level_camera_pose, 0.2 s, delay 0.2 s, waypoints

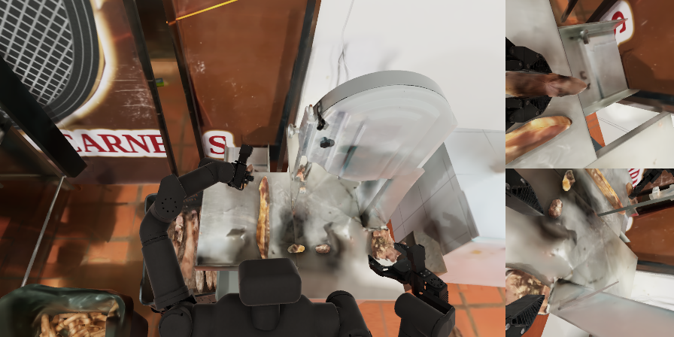R 477 1061 361, -30 60 74, 92 -2 39, 108. L -16 1156 723, 16 86 49, 95 0 -31, 32. Camera 1735, 1 83 55, 100 -1 0
R619765340470560574592498539108 L496789431516586549595500469032

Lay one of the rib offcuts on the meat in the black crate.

L492789431516586549595500469000
